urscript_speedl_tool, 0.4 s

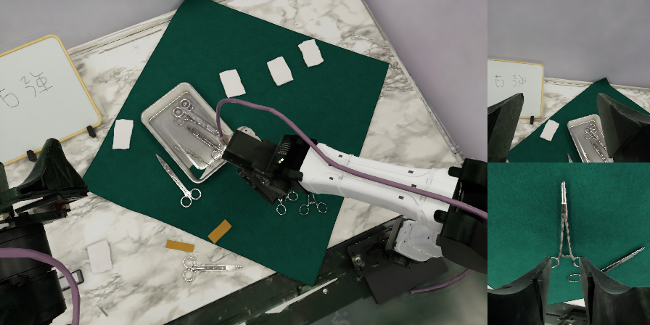R 69 723 110, -11 99 11, 67 -1 74, 34. L -287 402 95, -33 -12 94, 93 -24 30, 88. Camera 774, 0 97 22, 100 0 0

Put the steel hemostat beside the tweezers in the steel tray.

speedl(in_tool([-0.014, 0.000, 0.049, 0.00, 0.00, 0.00]), a=5) # right
rq_move(155) # right
speedl(in_tool([0.000, 0.000, 0.000, 0.00, 0.00, 0.00]), a=5) # left
rq_move(0) # left
